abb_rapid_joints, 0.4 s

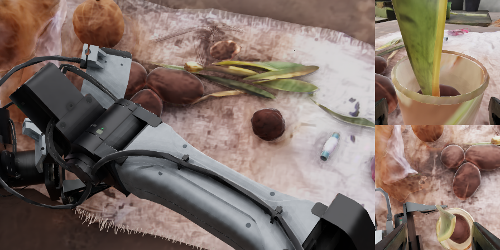R joints 62 96 83 -40 29 50, 278 123 203, 67 23 -70, 12 -97 -21, 57. L joints 18 108 30 8 87 71, 279 138 60, 34 -94 -4, -94 -34 0, 88. Camera -100 -69 841, 51 9 -86, 17 -99 0
T_ROB_R: MoveAbsJ [61.7,96.4,83.4,-40.3,29.0,49.7], vmax, fine, tool0;
T_ROB_R: g_MoveTo 57.4;
T_ROB_L: MoveAbsJ [18.5,108.0,29.8,7.7,87.3,70.6], vmax, fine, tool0;
T_ROB_L: g_MoveTo 87.8;

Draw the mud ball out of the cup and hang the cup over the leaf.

T_ROB_R: MoveAbsJ [60.0,98.1,81.1,-35.8,27.0,47.9], vmax, fine, tool0;
T_ROB_R: g_MoveTo 52.0;
T_ROB_L: MoveAbsJ [14.7,110.3,32.7,6.9,87.2,70.4], vmax, fine, tool0;
T_ROB_L: g_MoveTo 78.9;
